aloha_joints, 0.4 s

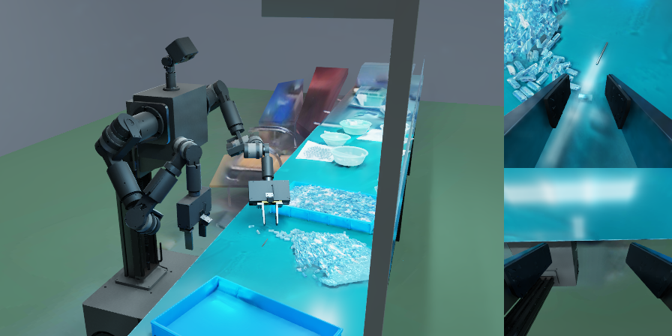R joints 135 -67 61 114 56 -136 -125, 296 -414 81, 0 -1 -100, -1 -100 1, 86. L joints -124 -112 154 -64 -21 52 0, 463 -130 42, 28 -66 -70, -92 -39 0, 39. Camera 954 -1675 846, -32 88 -34, 94 34 0
[-2.156, -1.961, 2.689, -1.118, -0.365, 0.916, -0.008, 0.45, 2.360, -1.170, 1.063, 1.995, 0.979, -2.369, -2.188, 1.00]

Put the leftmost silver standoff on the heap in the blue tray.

[-2.174, -1.963, 2.678, -1.082, -0.427, 0.896, 0.068, 0.44, 2.360, -1.170, 1.063, 1.995, 0.979, -2.369, -2.188, 1.00]
